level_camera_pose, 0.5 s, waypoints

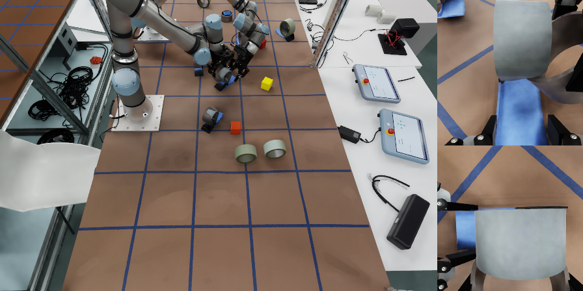R -2 932 1030, 8 100 -2, -73 5 -68, 80. L 71 975 1037, -55 65 -52, -69 -1 72, 54. Camera 989, -1 86 50, 100 1 0
R499733508508600498427505432080 L518744509445565448431499572054

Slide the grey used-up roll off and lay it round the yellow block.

R495729513507600498427504432040 L518742509446566448431500572013
